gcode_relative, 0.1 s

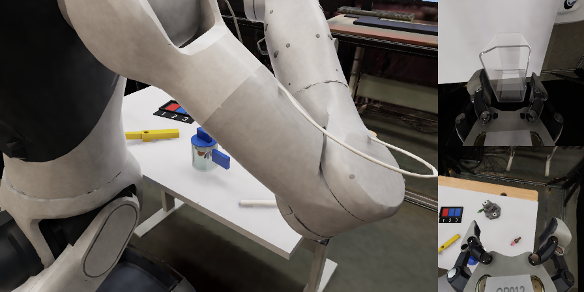R 454 -234 268, 81 14 -57, 17 -98 0, 126. L 259 337 78, 0 -1 -100, -100 10 0, 83. Camera -253 -539 490, 67 52 -53, 61 -79 0

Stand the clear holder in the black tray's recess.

T2 G91 G1 X0.0 Y-0.7 Z-0.3 A0.0 B-0.1 C0.3 S41.0
